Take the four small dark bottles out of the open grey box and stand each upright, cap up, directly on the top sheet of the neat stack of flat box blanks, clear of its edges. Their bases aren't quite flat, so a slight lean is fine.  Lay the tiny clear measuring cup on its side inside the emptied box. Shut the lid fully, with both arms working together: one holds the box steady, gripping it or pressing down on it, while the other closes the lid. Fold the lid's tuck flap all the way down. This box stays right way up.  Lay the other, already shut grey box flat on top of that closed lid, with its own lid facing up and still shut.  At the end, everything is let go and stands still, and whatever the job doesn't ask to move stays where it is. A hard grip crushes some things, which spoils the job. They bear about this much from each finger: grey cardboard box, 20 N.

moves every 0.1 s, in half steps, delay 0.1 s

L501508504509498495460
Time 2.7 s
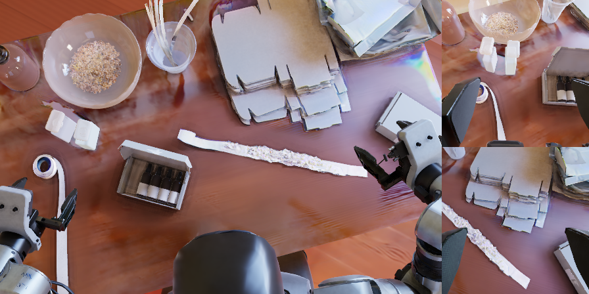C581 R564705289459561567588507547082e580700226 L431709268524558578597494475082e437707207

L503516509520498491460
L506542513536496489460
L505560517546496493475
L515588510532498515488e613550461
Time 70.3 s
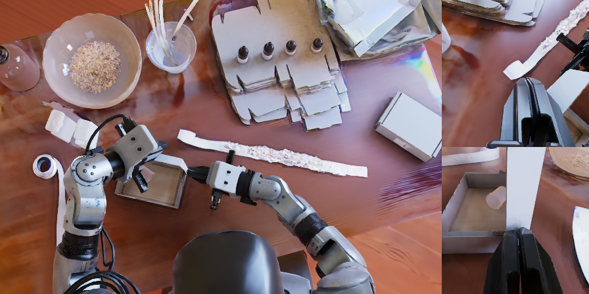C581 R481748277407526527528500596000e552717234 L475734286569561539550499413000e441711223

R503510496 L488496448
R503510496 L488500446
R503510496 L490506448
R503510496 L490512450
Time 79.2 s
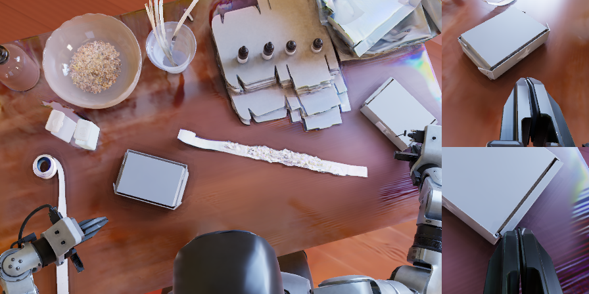C581 R598753294515580559598497480000e577703226 L447742253575549544550501413000e434698196

R454500523500508502500
R454500525500508502500
R455500527500506502500
R458502526500506502500
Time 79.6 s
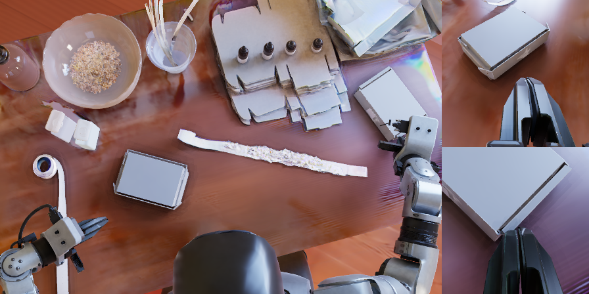C581 R591752298518580558597497475000e574706229 L447742253576549544550501413000e434698196

R459502528500506502500
R459502528500506502500
R471502518
R481504507
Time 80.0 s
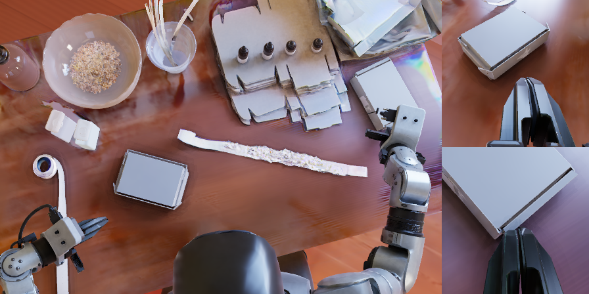C581 R586752302520580557595497470000e571708232 L447742253575549544550501413000e434698196

R489494494
R489484490
R491478491501488504540
R493476493501478504540
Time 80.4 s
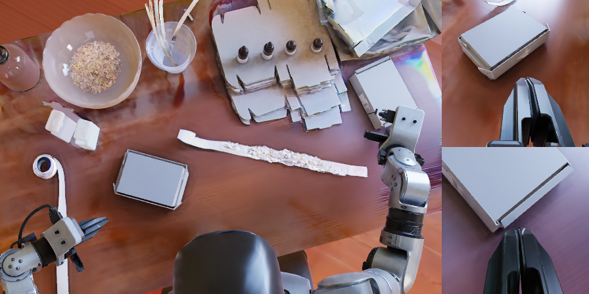C581 R587751300520580556596496471006e571708232 L447742253575549544550501413000e434698196

R496484501501462504540
R492492511503448505540
R501494520501442504537
R511494522500440502522
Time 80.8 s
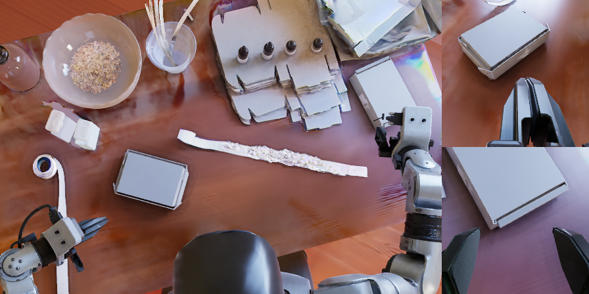C581 R588747301506579561600498493068e577702231 L447742253575549544550501413000e434698196

R513492522498446502507
R513494518496452501500
R508498511496466501500
R510502504496476499500
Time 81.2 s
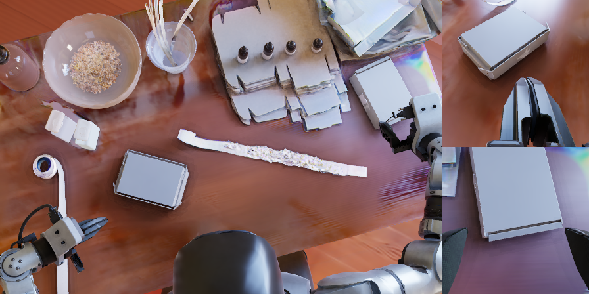C581 R590743306485579560596499526081e581694237 L447742253575549544550501413000e434698196

R504506499496486499500
R502504500498494500500
R498504498
hold
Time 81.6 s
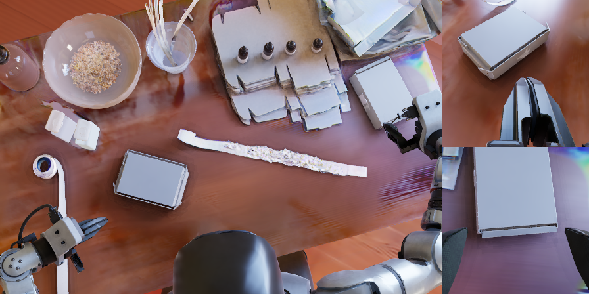C581 R591744306482579558595499531081e580693240 L447742253575549544550501413000e434698196

R496500501
R495498503
R497498504
R498500502
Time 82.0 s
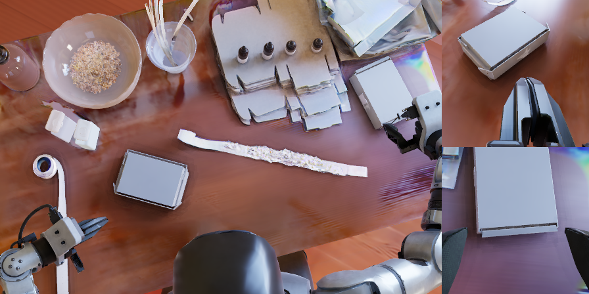C581 R591744306481579558595499532081e580693240 L447742253575549544550501413000e434698196

hold
hold
hold
R504506499496494497500
R506512501494488497500
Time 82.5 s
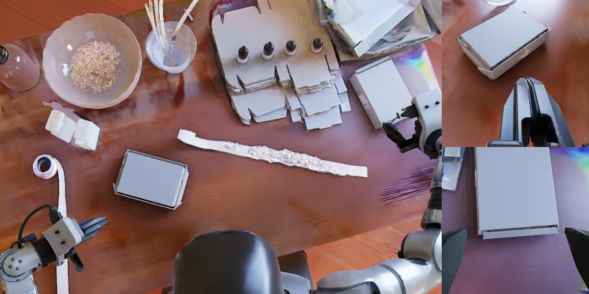C581 R590744306481580557595500532081e580693241 L447742253575549544550501413000e434698196

R508514501494486497500
R509518497494488497500
R505520493496492497500
R503520494496494497500
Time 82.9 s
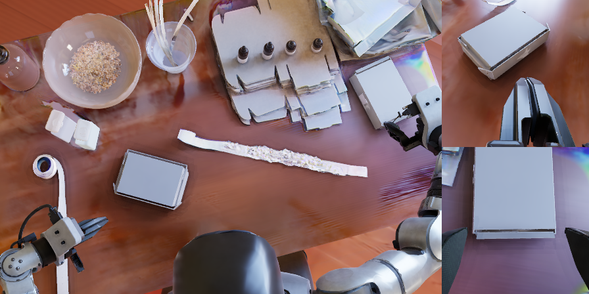C581 R591745307478581555592499538081e578692245 L447742253575549544550501413000e434698196

R501514496
R500508498
R499506496
R496504499
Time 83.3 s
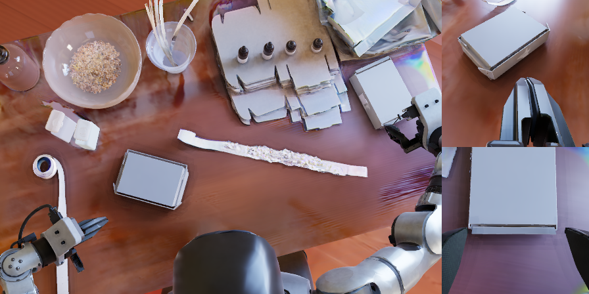C581 R592747306478582553592499540081e577693247 L447742253575549544550501413000e434698196

R496502501
R496502501
hold
hold
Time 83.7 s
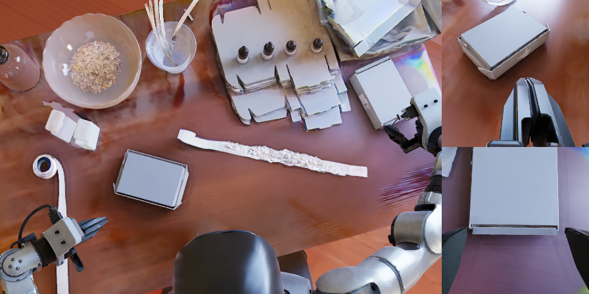C581 R592748306478582553592499540081e577693247 L447742253575549544550501413000e434698196

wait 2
R500504500
R500508500
R500510498
R502510498
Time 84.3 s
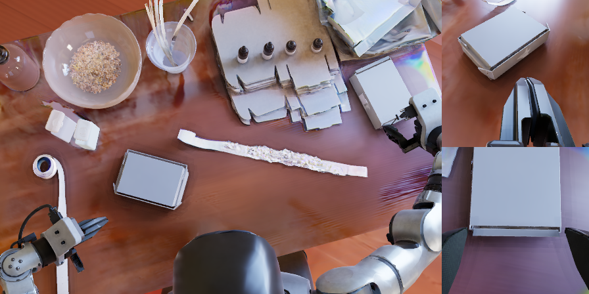C581 R591748307477582553591499541081e576693248 L447742253575549544550501413000e434698196

R502508498
R502510498
R503508496
R503504496
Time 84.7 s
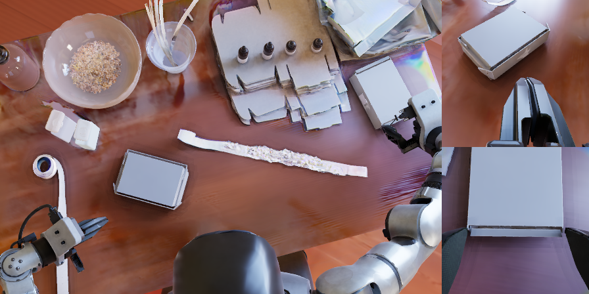C581 R591750307477581554591499540081e575693250 L447742253575549544550501413000e434698196

R503502496e505504493
hold
hold
hold
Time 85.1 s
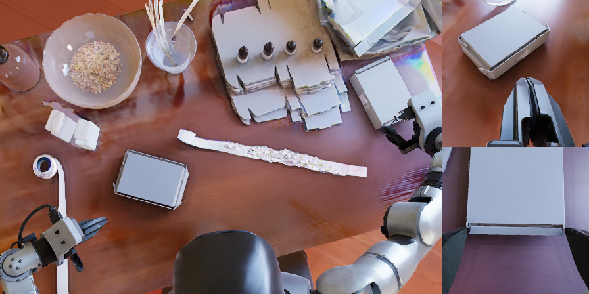C581 R591750306478582553591499541081e574693251 L447742253575549544550501413000e434698196

hold
R500500500500502500494
R500500500500502500494
R500498502502502500489
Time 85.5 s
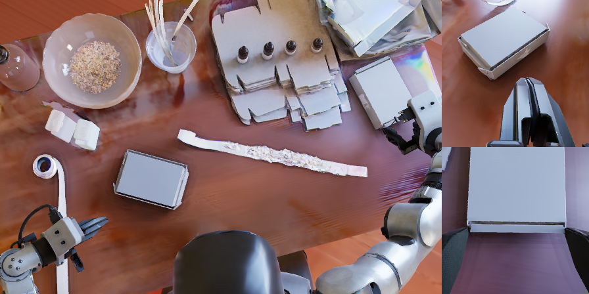C581 R591751306478582552591499541079e575693250 L447742253575549544550501413000e434698196

R500498502502502500489
R500498502502500500489
R500498502500500500494
R502500500500500500494
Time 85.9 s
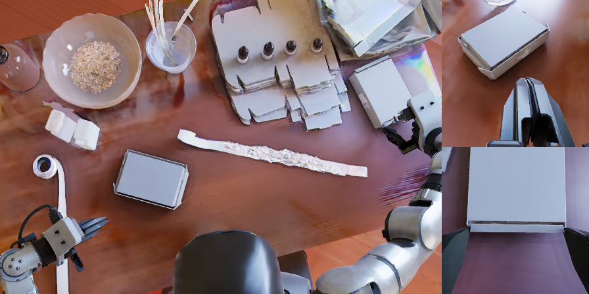C581 R591750307478582553592499540078e575694249 L447742253575549544550501413000e434698196

R502502498500500500494
R500502498500500500504
hold
hold
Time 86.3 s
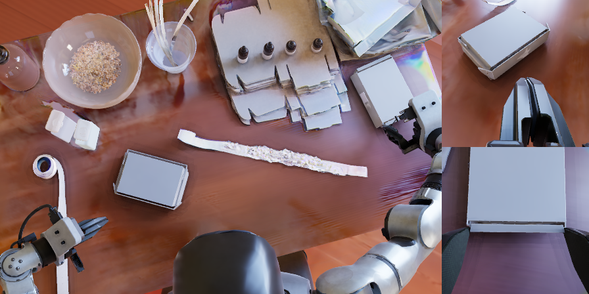C581 R592750306478582553592499540078e575693249 L447742253575549544550501413000e434698196

hold
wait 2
R501482494
R500464488
R491448491
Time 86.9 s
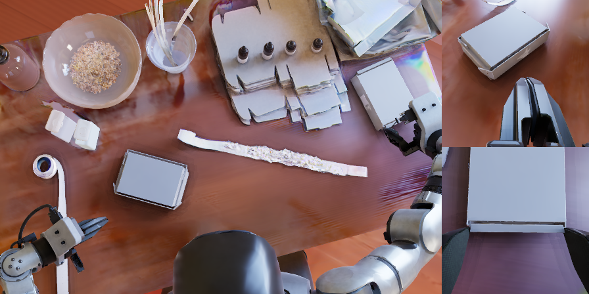C581 R593749303479583551592499540078e577693246 L447742253575549544550501413000e434698196

R486440500
R475432480507492509500
R464426460508486515500
R441412452511480520500
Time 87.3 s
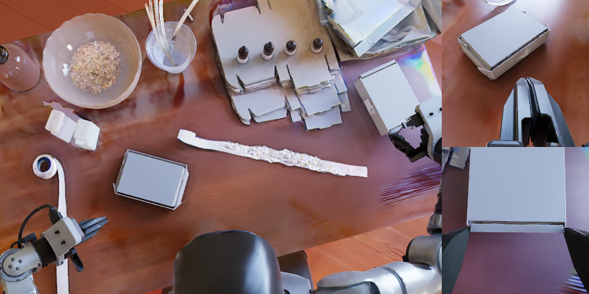C581 R591740297475582551590501543078e583690235 L447742253575549544550501413000e434698196

R423400462515476523500
R408398469515472519500
R402398477518472515500
R398406482517474511500
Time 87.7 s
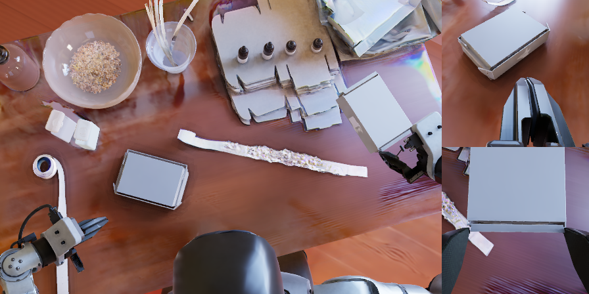C581 R579727290461577550584508554078e587686224 L447742253575549544550501413000e434698196

R397412486515474508500
R392422489516476504500
R390434489514476502500
R386446488512476500500
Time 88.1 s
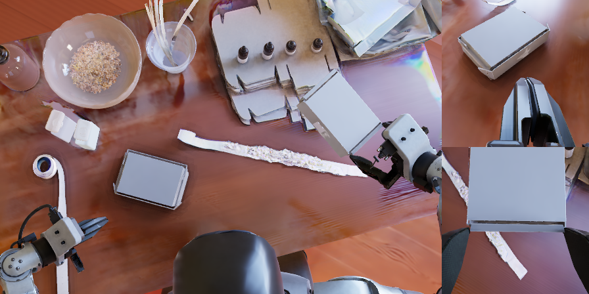C581 R557712288448569550572505569078e587684223 L447742253575549544550501413000e434698196

R384456488509478497500e494512552
R382472488505478495500e489514571
R383490484501478494500
R386514476495480491504
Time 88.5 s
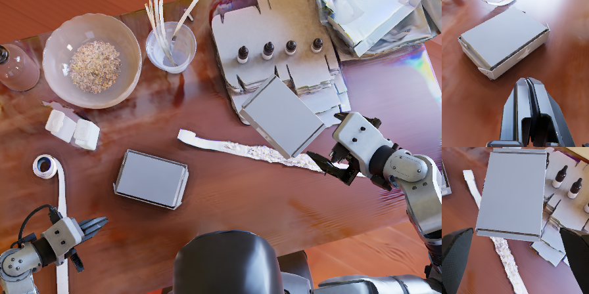C581 R535702288441565548560496580072e585685234 L447742253575549544550501413000e434698196

R387526474494480489500
R500500500500500500504
R500500500500500500504
R509486520512506498500
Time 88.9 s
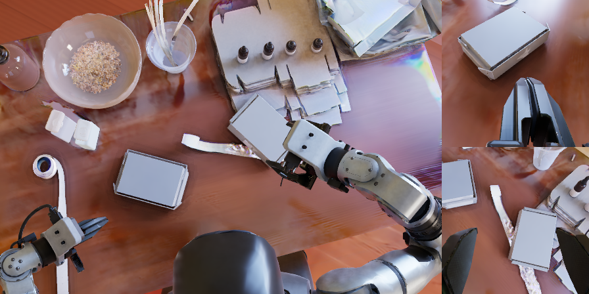C581 R527704287441567545557496582063e581688245 L447742253575549544550501413000e434698196

R475482506510494502500
R503510494
R502504498
Re505492495
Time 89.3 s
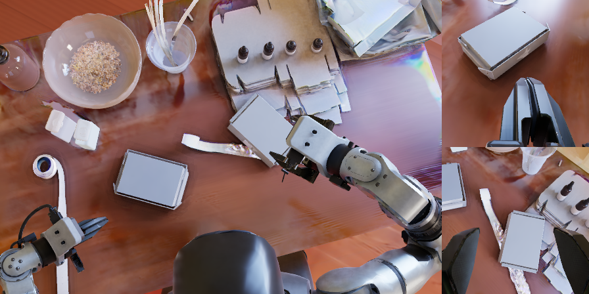C581 R523702287439565546554492584061e581688245 L447742253575549544550501413000e434698196

Re505492495
hold
hold
hold
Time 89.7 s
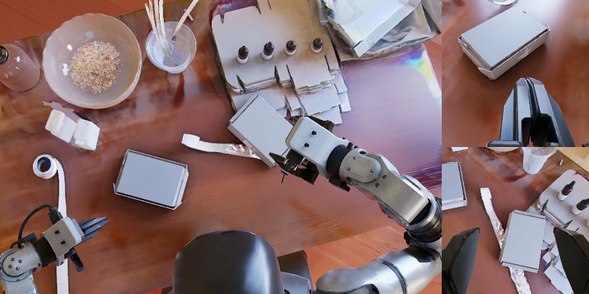C581 R523702287439565546554492584061e581687245 L447742253575549544550501413000e434698196

hold
R500516524504504490521
R499532544507506481521
R501560569509508469511
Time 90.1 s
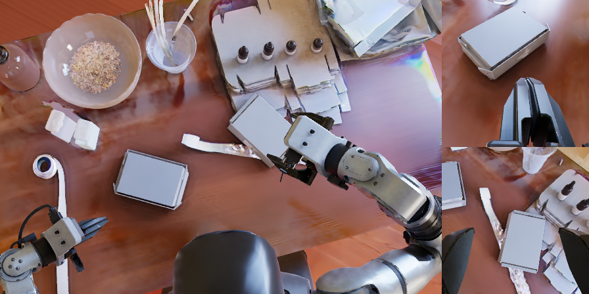C581 R523703290442566547554488583081e580687247 L447742253575549544550501413000e434698196

R504580580508506465500e478488539
R515600575503502470500e484496524
R522608564497498477500
R535606524490500496500
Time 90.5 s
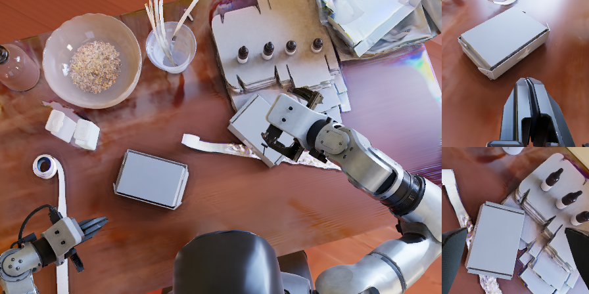C581 R524719302455575549554479582081e578687250 L447742253575549544550501413000e434698196

R540598490488502510500
R541568448489512521500
R533534430492522523500
R518500438497524520500
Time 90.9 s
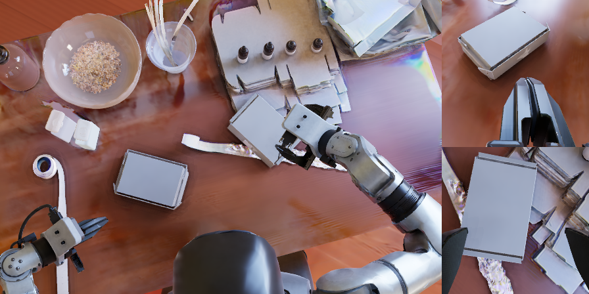C581 R534738293454578543562493578081e581690241 L447742253575549544550501413000e434698196

R499480457503518517500
R493478483507508509500
R493484495505502505500e500506486
R493486503
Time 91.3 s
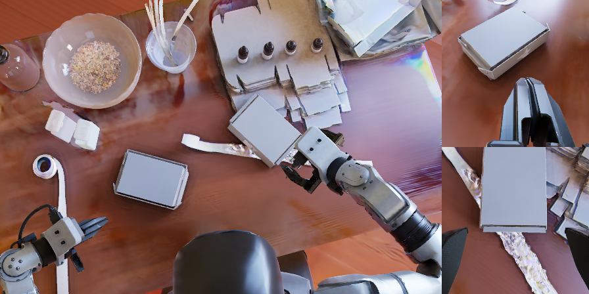C581 R535736288453574548569497572081e584690232 L447742253575549544550501413000e434698196

R498494500
R498496500
R496496499
R498496500
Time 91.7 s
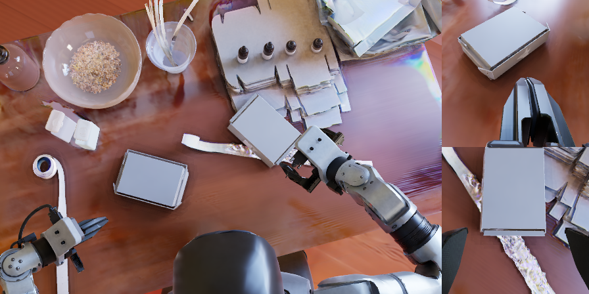C581 R534735288453574548569497572081e584691232 L447742253575549544550501413000e434698196

hold
hold
hold
hold
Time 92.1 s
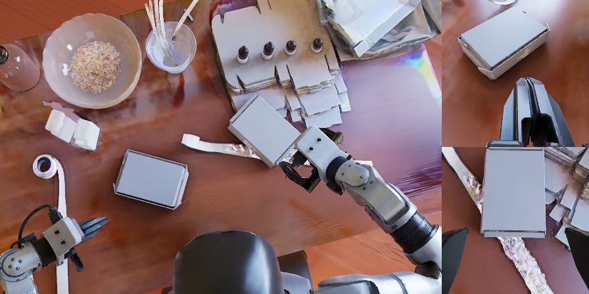C581 R534735288452573548569497572081e583692232 L447742253575549544550501413000e434698196

R498524502
R497546504502500500500
R499560504504500501500
R501558504
R500546502
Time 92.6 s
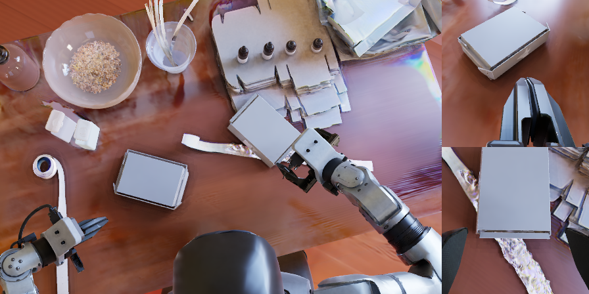C581 R534743289452572550569496572081e582695231 L447742253575549544550501413000e434698196

R500534500
R500518500
R498508500
R496504499
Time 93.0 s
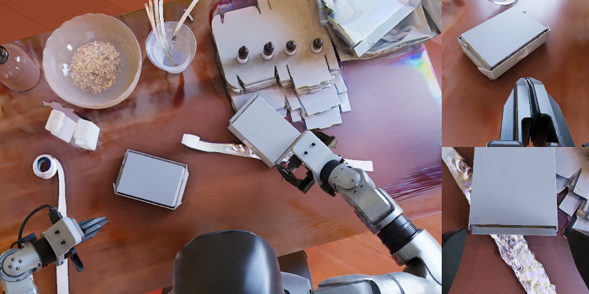C581 R534747289453572550569495572081e581697231 L447742253575549544550501413000e434698196

R496502499
hold
hold
hold
R498506500497498504500
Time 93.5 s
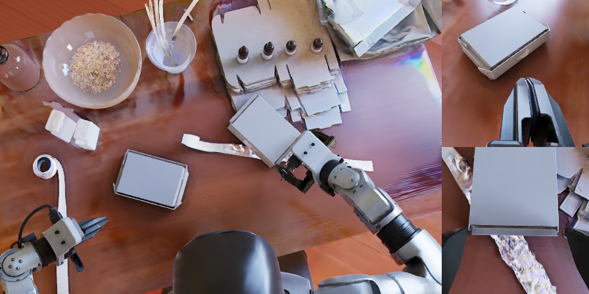C581 R534747289452572550569496572081e581697231 L447742253575549544550501413000e434698196

R500510502495496505500
R500512502495498505500
R500510502495498505500
R498506498
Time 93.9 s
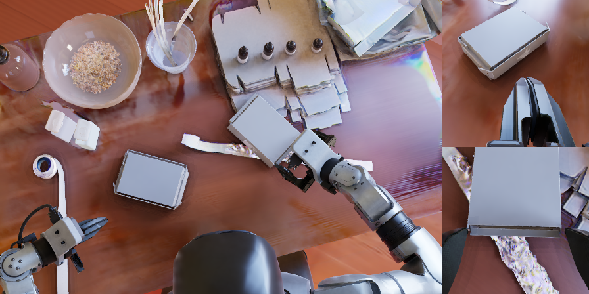C581 R533748289450572547568499573081e580698231 L447742253575549544550501413000e434698196

R498502498
R496502497502500498500
R496504497503500494500
R498504498505500495500
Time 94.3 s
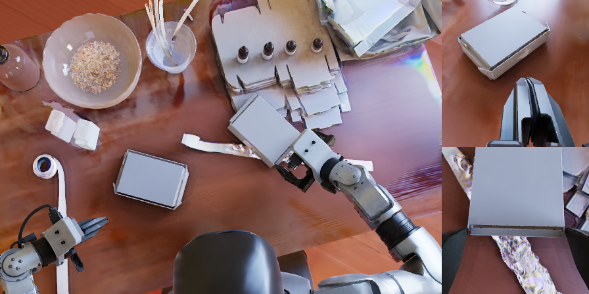C581 R533749289449572548568499574081e580698232 L447742253575549544550501413000e434698196

R501504496505500493500
R500504498505502495500
R500504498
R503506496
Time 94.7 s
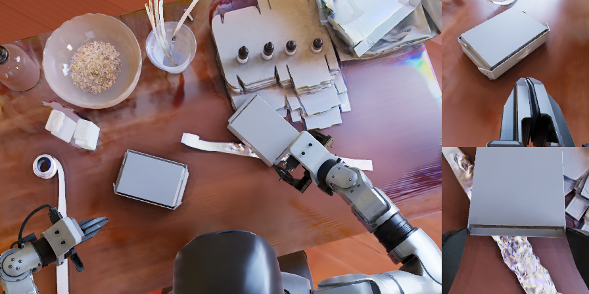C581 R532749290451571550568495573081e580699231 L447742253575549544550501413000e434698196

R503506494
R503506494
R503506496
R503506496
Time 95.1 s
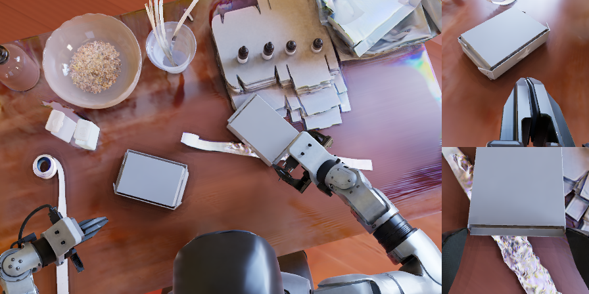C581 R532749290451571550568495573081e580699231 L447742253575549544550501413000e434698196

R505506497
R505504497
R498496502
R495492505
